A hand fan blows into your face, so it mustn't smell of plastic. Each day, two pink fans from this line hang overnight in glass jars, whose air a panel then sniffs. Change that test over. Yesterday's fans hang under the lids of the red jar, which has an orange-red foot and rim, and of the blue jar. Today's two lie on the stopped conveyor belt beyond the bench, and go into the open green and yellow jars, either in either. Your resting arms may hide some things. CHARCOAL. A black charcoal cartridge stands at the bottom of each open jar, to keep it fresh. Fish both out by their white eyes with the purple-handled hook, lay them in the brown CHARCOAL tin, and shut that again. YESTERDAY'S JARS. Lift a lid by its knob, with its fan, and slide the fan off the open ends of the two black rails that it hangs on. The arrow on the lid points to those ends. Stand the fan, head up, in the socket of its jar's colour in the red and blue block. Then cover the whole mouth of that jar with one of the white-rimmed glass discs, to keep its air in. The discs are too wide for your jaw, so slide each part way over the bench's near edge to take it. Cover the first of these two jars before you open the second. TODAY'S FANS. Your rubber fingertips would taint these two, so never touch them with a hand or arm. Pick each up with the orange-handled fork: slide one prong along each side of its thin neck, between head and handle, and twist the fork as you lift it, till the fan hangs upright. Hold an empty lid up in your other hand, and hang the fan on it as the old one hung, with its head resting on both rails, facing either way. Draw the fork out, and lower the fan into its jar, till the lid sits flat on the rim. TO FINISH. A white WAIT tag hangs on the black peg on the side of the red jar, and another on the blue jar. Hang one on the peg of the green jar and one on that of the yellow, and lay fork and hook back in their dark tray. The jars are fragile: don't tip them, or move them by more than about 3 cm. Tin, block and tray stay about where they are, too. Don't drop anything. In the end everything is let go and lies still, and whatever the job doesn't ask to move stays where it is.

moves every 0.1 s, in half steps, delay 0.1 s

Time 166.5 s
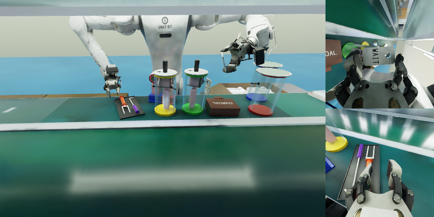C529 R425594451534532412407497463041e369503522 L561545422415536460464407494091e632492517

L386560433509540516490
L386566443507542520490
L385580461509542521490
L386588471509540523490e406604363
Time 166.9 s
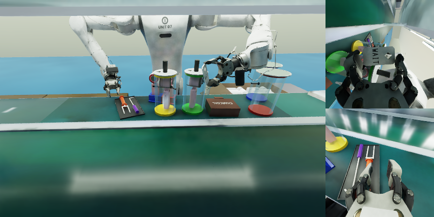C529 R425594451534532412407497463041e369503522 L537556411403524490476403498092e625505483

L395590490509536523490e396614396
L406584500510530527490
L432568506507520522490
L450554507505514514490
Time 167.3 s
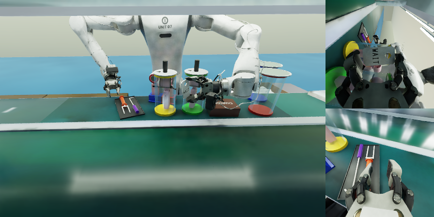C529 R425594451534532412407497463041e369503522 L518572411401507514493400496092e606523464

L472532504502508508490
L480522501500504506490
L494510498
L498504498
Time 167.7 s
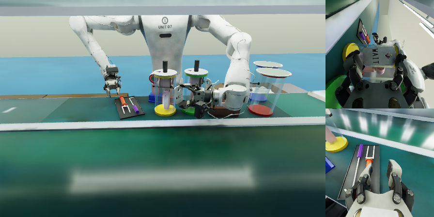C529 R425594451534532412407497463041e369503522 L514577412402502519497400495092e597530461

hold
hold
L495498510500502500490
L487496521
L489498523500504500490
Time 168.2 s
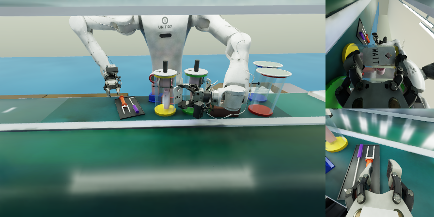C529 R425594451534532412407497463041e369503522 L512576414402502519497400495092e597530461

L493502518
L495504516500504500490
L495504514
L495504514
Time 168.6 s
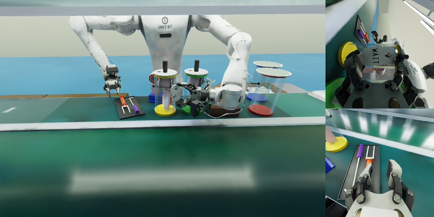C529 R425594451534532412407497463041e369503522 L511576417402501521498400496092e598530461

L495504512
L499508510502502500490
L498512506
L498512504
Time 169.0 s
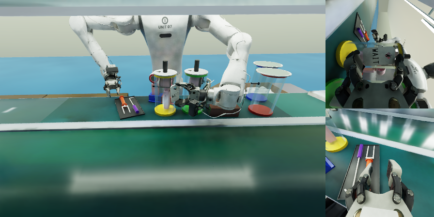C529 R425594451534532412407497463041e369503522 L510578418402501522498400495092e598530462

L498506504500502498517
L500502502500502498517
L500500500500502500514
hold
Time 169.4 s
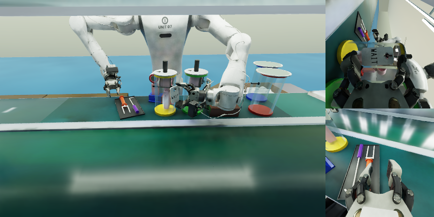C529 R425594451534532412407497463041e369503522 L510578419403502523497400495106e597531461

hold
hold
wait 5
L521500491
L543498481500498498500
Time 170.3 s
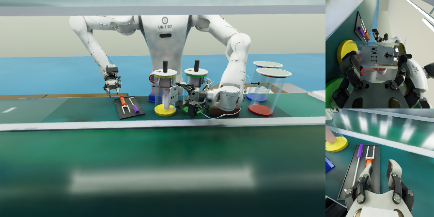C529 R425594451534532412407497463041e369503522 L511578419403501524498400495106e598530462

L548482461500486492500
L545464449499480488500
L537446446497476486500
L529442446497472484500
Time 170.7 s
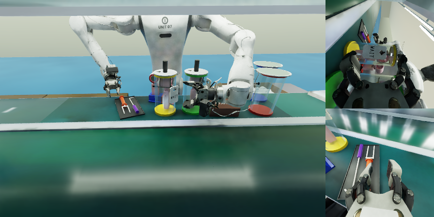C529 R425594451534532412407497463041e369503522 L519572409401508511491401494106e604524463

L521448457497478486500
L518458469497484488500
L513470477500488492500
L511476481500490494500
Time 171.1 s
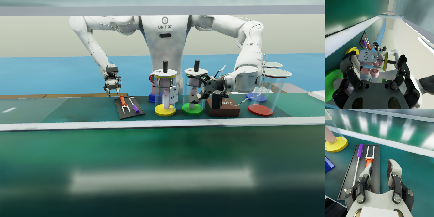C529 R425594451534532412407497463041e369503522 L523564401401516497484402493106e612516466

L507484486500492494500
L507488490498494496500e513498511
L506494496e507504510
L502498498
